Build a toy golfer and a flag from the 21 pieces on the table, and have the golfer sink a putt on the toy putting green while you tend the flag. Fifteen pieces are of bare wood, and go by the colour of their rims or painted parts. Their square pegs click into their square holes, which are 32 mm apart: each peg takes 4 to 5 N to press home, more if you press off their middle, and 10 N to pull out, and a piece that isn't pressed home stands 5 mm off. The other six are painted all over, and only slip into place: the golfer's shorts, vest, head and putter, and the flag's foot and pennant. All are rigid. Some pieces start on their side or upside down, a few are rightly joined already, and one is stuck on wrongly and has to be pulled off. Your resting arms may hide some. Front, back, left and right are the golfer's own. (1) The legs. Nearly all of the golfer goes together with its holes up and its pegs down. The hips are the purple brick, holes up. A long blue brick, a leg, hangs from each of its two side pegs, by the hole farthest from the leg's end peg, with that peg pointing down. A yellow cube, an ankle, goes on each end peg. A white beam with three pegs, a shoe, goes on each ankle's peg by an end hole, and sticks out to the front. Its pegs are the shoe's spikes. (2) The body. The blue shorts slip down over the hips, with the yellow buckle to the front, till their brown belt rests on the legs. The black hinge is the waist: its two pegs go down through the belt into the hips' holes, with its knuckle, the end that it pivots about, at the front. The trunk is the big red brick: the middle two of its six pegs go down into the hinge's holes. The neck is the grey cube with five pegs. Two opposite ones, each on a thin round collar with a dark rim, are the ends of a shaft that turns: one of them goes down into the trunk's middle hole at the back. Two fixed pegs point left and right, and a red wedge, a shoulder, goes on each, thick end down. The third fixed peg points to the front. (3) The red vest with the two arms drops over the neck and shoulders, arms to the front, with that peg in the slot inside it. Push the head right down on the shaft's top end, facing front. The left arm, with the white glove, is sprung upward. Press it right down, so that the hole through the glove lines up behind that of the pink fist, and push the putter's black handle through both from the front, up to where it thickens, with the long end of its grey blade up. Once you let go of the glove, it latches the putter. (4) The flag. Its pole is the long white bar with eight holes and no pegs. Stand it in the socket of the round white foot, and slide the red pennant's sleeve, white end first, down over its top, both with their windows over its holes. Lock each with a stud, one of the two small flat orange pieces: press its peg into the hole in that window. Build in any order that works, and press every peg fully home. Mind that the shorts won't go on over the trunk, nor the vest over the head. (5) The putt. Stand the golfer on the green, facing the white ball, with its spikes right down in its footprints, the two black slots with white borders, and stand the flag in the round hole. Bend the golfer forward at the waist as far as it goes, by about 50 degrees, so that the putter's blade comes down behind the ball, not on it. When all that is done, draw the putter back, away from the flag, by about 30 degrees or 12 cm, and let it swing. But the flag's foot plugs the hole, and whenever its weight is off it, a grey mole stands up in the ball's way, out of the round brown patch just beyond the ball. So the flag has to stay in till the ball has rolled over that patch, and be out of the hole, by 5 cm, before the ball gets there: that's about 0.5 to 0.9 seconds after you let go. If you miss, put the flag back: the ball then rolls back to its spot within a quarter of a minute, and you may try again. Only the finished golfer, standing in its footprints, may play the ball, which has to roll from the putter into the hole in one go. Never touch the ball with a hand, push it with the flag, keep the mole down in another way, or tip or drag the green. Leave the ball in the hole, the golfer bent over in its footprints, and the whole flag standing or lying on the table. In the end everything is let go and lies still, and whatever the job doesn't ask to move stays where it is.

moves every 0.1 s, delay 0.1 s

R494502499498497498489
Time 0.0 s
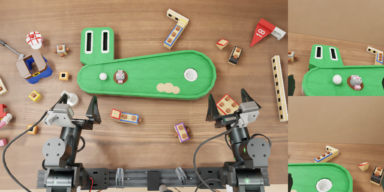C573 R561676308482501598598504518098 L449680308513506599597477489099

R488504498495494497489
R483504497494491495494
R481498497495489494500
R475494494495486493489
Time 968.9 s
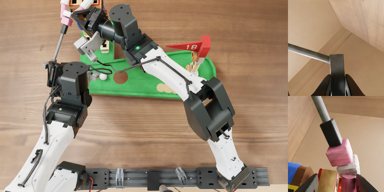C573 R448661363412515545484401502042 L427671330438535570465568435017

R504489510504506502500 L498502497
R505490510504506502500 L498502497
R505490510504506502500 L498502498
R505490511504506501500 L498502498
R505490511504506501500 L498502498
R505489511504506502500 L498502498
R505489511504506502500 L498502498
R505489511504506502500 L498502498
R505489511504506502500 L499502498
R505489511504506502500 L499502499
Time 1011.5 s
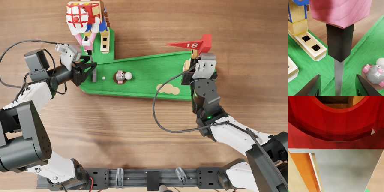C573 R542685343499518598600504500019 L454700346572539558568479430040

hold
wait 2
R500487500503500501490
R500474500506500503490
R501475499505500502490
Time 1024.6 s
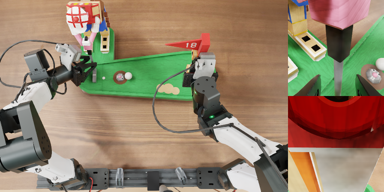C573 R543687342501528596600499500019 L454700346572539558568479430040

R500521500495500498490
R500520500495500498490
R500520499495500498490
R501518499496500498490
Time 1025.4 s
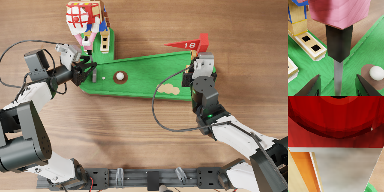C573 R542689342501528596600499500019 L454700346572539558568479430040

R501518498495500498490
R501518498495500498490
R501518498495500498490
R501518498495500498490
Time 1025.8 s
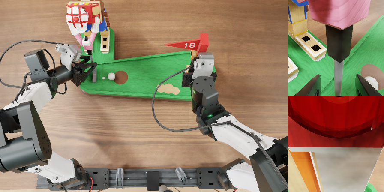C573 R542689342501528596600499500019 L454700346572539558568479430040

R501518498495500498490
R501517498496500498490
R501517498496500498490
R501517498495500498490
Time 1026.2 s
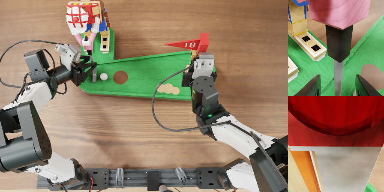C573 R542689342501528596600499499019 L454700346572539558568479430040

R501517497495500497490
R501517497495500497490
R501517497495500497490
R501517497495500497490
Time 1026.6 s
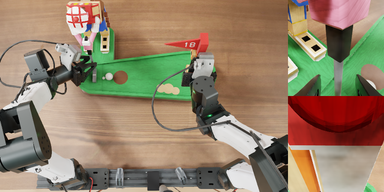C573 R542688343501528596600499499019 L454700346572539558568479430040

R501517497495500498490
R501517497495500497490
R501517497495500497490
R501517497495500497490
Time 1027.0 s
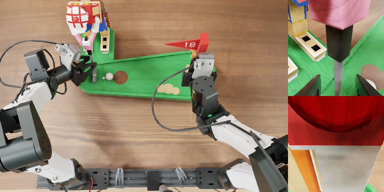C573 R542688343501528596600499499019 L454700346572539558568479430040

R501517497495500497490
R501517497495500497490
R501517497495500497490
R501517497495500498490
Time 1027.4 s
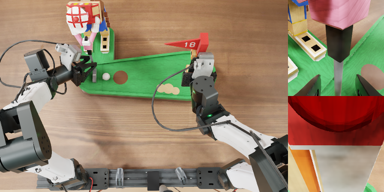C573 R542688343501528596600499499019 L454700346572539558568479430040

R501517497495500497490
R501517497495500497490
R501517497495500497490
R501517497495500498490
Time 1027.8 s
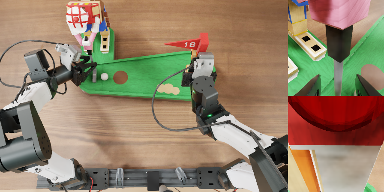C573 R542688343501528596600499499019 L454700346572539558568479430040

R501517497495499498490
R501517497495499497490
R501517497495499497490
R501517497495499497490
R501517497495500497490
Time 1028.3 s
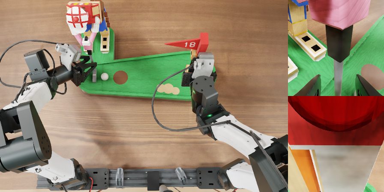C573 R542688343501528596600499499019 L454700346572539558568479430040

R500517497495499497490
R501517497495500498490
R501517497495500498490
R501517497495500498490
R501517497495499498490
R501517497495499497490
R500517497495499497490
R501517497495500497490
R501517497495500497490
R501517497495499498490
R501517497495499498490 L500500500500500500467
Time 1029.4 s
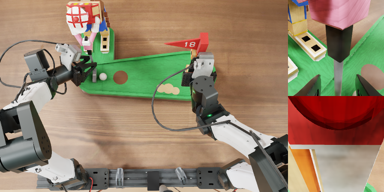C573 R542688343501528596600499499019 L454700346572539558568479430040

R501517497495499497490 L500500500500500500467
R501517497495500497490 L500500500500500500487
R501517496495500497490
R501517497495499497490
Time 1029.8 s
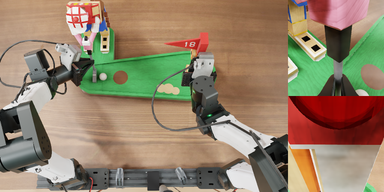C573 R542688343501527596600499499019 L454700346572539558568479430008

R501517497495499498490
R501512497496499498490 L490496504502502503500
R501506497497500499490 L480491507504504507500
R501506497 L474491508505506511500
R501506497 L472496508506508513500
R501506497 L473500507507510514500
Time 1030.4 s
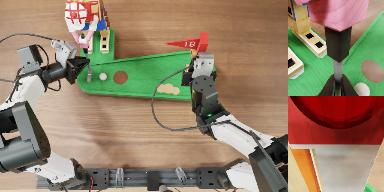C573 R542688343501528596600499499019 L448697346572546552566480427008

R501506497 L472501507507511515500
R501506497 L472500507507513516500
R501506497 L471501507506514516500
R501506497 L471500508507514516500
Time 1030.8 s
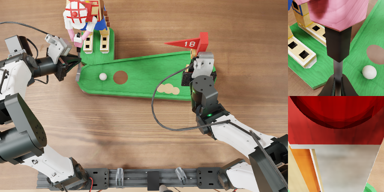C573 R542688343501528596600499499019 L442696346571555544560486421008

R501506497 L473500509507513514500
R501505497 L478501508506512512500
R500505498 L486502507505509508500
R501505498 L489503505504507506500
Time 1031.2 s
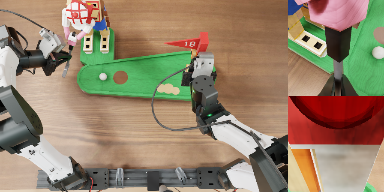C573 R542688343501528596600499499019 L433694348567564538551498414008

R501505497 L492503504503506504500
R500505497 L491502504502506504500
R500505498 L491502505501506503500
R501505498 L491502505501506503500
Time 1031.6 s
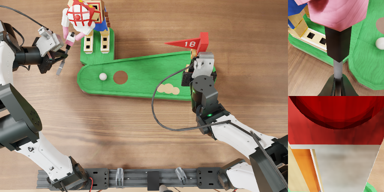C573 R542688343501528596600499499019 L431693349564568535546502411008

R501505498 L492503505501505503500
R500505497 L494504504501504502500
R500505498 L497505503
R501505498 L499506502
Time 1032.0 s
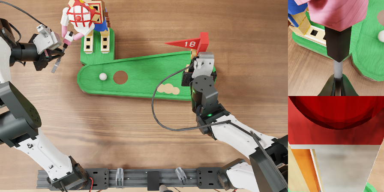C573 R542688343501528596600499499019 L428692350562571533542505409008

R501505498 L500506501499501497500
R500505498 L500506501499501497500
R500505497 L500506502499501497500
R501505498 L500506502499500497500
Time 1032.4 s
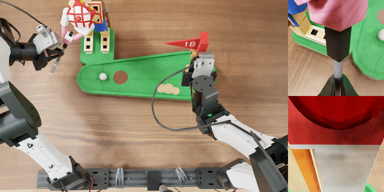C573 R542688343501528596600499499019 L428692350562571533541505409008

R501504498 L501506502499500497500
R500505498 L501507501499500497500
R500505498 L501507501499500497500
R501505498 L501507501499500497500
R501505498 L501507501499500497500
R501505498 L501507501499500497500
R500505498 L501507500498500496500
R500505498 L501507500498500496500
R501505498 L501507502499500497500
R501505498 L501506501499500497500
R500505498 L501506501499500497500
R500505498 L501507501499500497500
R500505498 L501506501499500497500
R500505498 L501506501499500497500
R501505498 L501506501499500497500
R501505498 L501507501499500497500
R500505498 L501507501499500497500
R500504498 L501506501499500497500
R500504498 L502506501499500497500
R500503499 L501506501499500497533
R500503500 L501506500499500496533
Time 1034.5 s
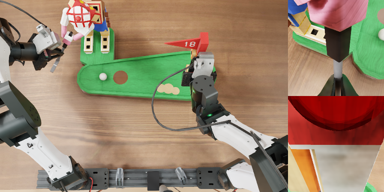C573 R542688343501528596600499499019 L428692350562571533541505409023

R500502500 L500505500498500497517
R500502499 L499506500
R499492502502500501490 L498506500
R497482505505500503490 L498507499498500498500
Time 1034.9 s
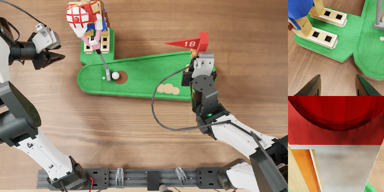C573 R542688343501529596600499499019 L428691350563570533541506409040

R497469505507500503490 L498507499498500498500
R497454505509500504490 L498508499498500498500
R497440505511500506490 L497508499498500498500
R497439506513500506490 L497508499498500497500
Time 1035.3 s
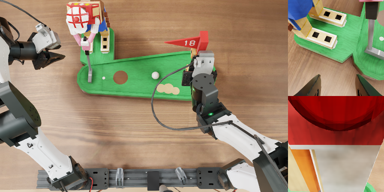C573 R543686342502531595600498499019 L428691350563570533541506409040

R497432506515500507490 L497508499498499497500
R498428505515500507490 L497508499498499497500
R498423504515500507490 L497509499497499498500
R498427504515500507490 L498509499497500498500
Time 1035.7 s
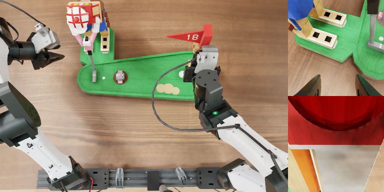C573 R542677343501528596600500499019 L428690350563570533541506409040

R499432503515500507490 L498509499497500498500
R500439501513500506490 L497509499498499498500
R500443501512500506490 L497510499497499498500
R500443501513500506490 L498510499497499498500
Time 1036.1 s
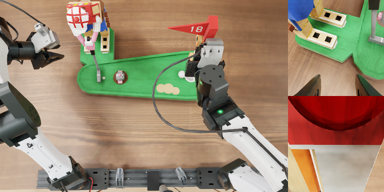C573 R542666343501524597600502499019 L428690350563570533541506409040

R500445501513500506490 L498510499497499498500
R500449500512500506490 L497510499497499498500
R500452499511500505490 L497510499497499498500
R501452499511500505490 L497510499497499498500
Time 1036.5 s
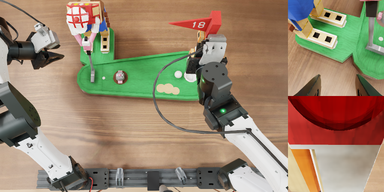C573 R542661343500522598600503499019 L428690350563570533541506409040

R501452499511500506490 L497510499497499498500
R500451499512500506490 L497510499497499498500
R500453499512500506490 L498509499498500498500
R501457499511500505490 L500507499
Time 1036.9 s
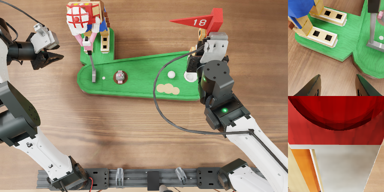C573 R542658344500521598600503499019 L427692350563570532542505409040

R501460499511500505490 L501503500
R501461499511500505490
R500461499511500505490
R500461499511500505490
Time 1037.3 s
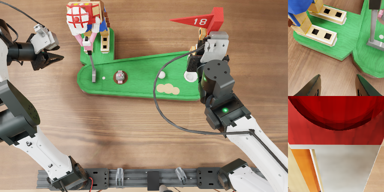C573 R542658343500521598600503499019 L427692350564570532541504409040

R501461499511500505490
R501461499511500505490
R501461499511500505490
R500461499511500505490
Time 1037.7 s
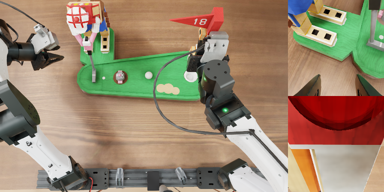C573 R542658343500521598600503499019 L427692350564570532541504409040

R501461499511500505490
R501465499509500504490
R500471499508500504490
R500474500507500503490
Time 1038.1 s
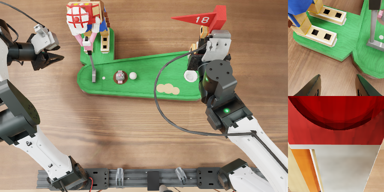C573 R542654343500518598600505499019 L427692350564570532541504409040

R500475500507500503490
R500475500507500503490
R500475499507500503490
R500476499507500503490
R500476499507500503490
R500476499507500503490
R500476499507500503490
R500476499507500503490
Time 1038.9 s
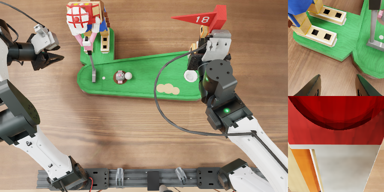C573 R542654343500517599600505499019 L427692350564570532541504409040

R500478499506500503490
R500484500504500502490
R500493500
hold
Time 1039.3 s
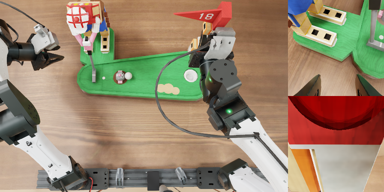C573 R542648343500512599600508499019 L427692350564570532541504409040

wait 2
R500513500498500499490 L503500493500497498500
R500526500496500498490 L506499487500495497500
R500540500494500497490 L508495482501493496500
R499556500491500495490 L507483483504491497500
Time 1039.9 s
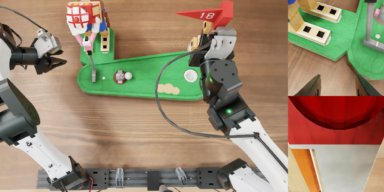C573 R542648343500510600600509500019 L430697346566568531543499410040

R500567498489500494490 L509480478505488495500
R501570497488500493490 L513484471504486492500
R502570495488500493490 L518491467502486489500
R502568494489500493490 L520494468502486488500
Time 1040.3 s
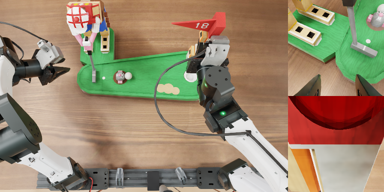C573 R542662343500515599600506499019 L433696337566563542553502415040

R503569493489500493490 L522495480501487487500
R504570492489500493490 L524495491501487486500
R504555493490500494490 L524496505499488483500
R504539493491500495490 L525497512496488480500
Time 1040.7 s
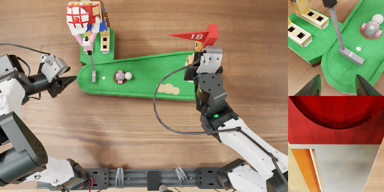C573 R543674342500519598600504499019 L438698334566555552562501421040

R503522495495500496490 L525496516494490479500
R502517495496500497490 L524495515493491479500
R502518495496500497490 L518497508492494483500
R503517496496500497490 L517501506491495486500
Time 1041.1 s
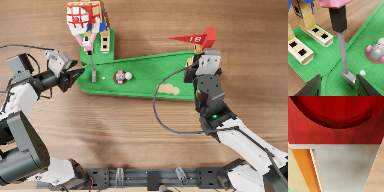C573 R543677342500521598600503499019 L445697340569543558567491427040

R503516496496500497490 L515502507494496490500
R503515496496500497490 L516503508495497492500
R502515496496500497490 L511503503494498494500
R502515496496500497490 L510504502495498496500
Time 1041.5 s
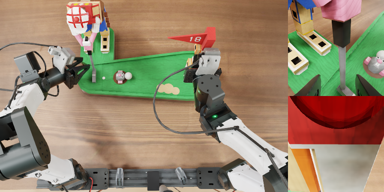C573 R543677342500521598600503499019 L449698343571539559568484428040

R502514496496500497490 L508503503497498497500
R502514496496500497490 L509503503498499498500
R502513496497500498490 L508505503497498498500
R502513496497500498490 L508505504498498499500
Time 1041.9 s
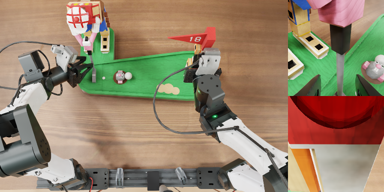C573 R543677342500521598600503499019 L451698344572538558568483428040

R502513496497500498490 L508505504497498499500
R502513496497500497490 L505505502497498500500
R502513496497500497490 L502504501497498500500
R503513496497500498490 L500502501
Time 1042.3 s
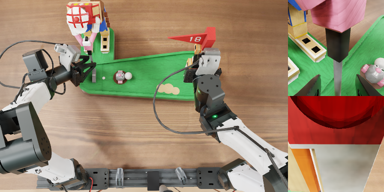C573 R543677342500521598600503499019 L453699345572538558567481428040

R503513496497500498490 L500502501
R502513496497500498490
R501513496497500498490
R502513496496500498490
R502513496497500497490
R502513496497500497490
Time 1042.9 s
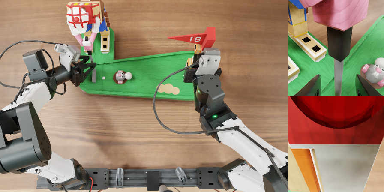C573 R543677342500521598600503499019 L453699345572538558568480429040

R502513496497500497490
R502513496497500498490
R503513496497500498490
R503513496497500498490
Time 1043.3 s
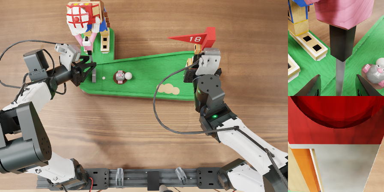C573 R543677342500521598600503499019 L453699346571539558568480430040

R502513496497500498490
R501513496497500498490
R502513496497500498490
R502513496497500498490
R502513496497500497490
R502513496497500497490
R502513496497500498490
R503513496497500498490
R503513496497500498490
R502513496497500498490
R501513496497500498490
R502513496497500498490
R503516496496500498490
R503519496496500498490
R502521496495500497490
R502524495495500497490
R502527495494500497490
R503528495494500497490
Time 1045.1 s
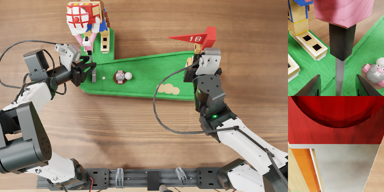C573 R543676342500520598600504499019 L453699346571539558569480430040

R503529494493500496490
R503527494493500496490
R503526494493500497490
R503526494493500497490
R502526494493500497490
R503526494493500496490
R503526494494500497490
R503526494494500497490
R503527494493500496490
R503527494493500496490
R503526494493500496490
R503527494493500496490
R503526494493500496490
R503526494493500496490
R503526494493500496490
R503527494493500496490
R503526494493500496490
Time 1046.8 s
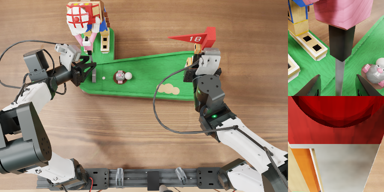C573 R543677342500520598600504499019 L453699346571539558569480430040

R502523495494500497490
R502519495495500497490
R502519495495500497490
R502519496495500497490
R503519496495500497490
R503519496495500497490
R502519495495500498490
R502525494494500497490
R503532494492500496490
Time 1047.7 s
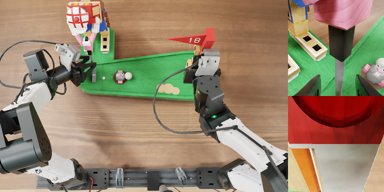C573 R543679342500521598600503499019 L453699346571539558568480430040

R503534494491500495490
R503532494492500496490
R502527495493500496490
R502526495494500497490
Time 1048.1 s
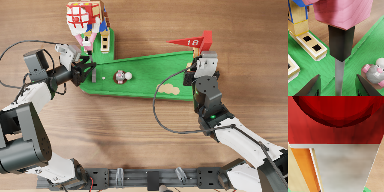C573 R543684342501526597600501499019 L453699346571539558568480430040

R502525496494500497490
R502526496494500497490
R502527496494500497490
R502528496494500497490
